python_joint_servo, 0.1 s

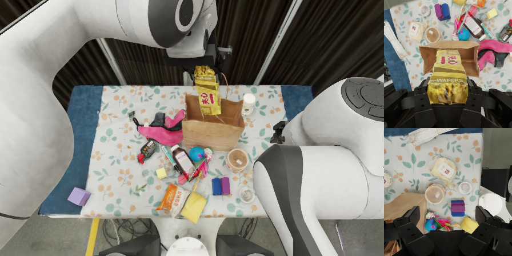R joints 0 -41 0 -153 -1 113 45, 337 -253 329, 3 -2 -100, -100 0 -3, 85. L joints -25 6 -2 -93 -11 102 119, 523 -66 437, -3 -19 -98, 16 97 -19, 48. Camera 200 -37 872, 38 1 -92, 0 -100 -2
right.servo_j([-0.008, -0.722, 0.007, -2.666, -0.015, 1.974, 0.790])
right.gripper.move(0.085)
left.servo_j([-0.437, 0.107, -0.034, -1.621, -0.185, 1.778, 2.076])
left.gripper.move(0.048)

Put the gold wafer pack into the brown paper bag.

left.servo_j([-0.448, 0.103, -0.039, -1.622, -0.156, 1.795, 2.057])
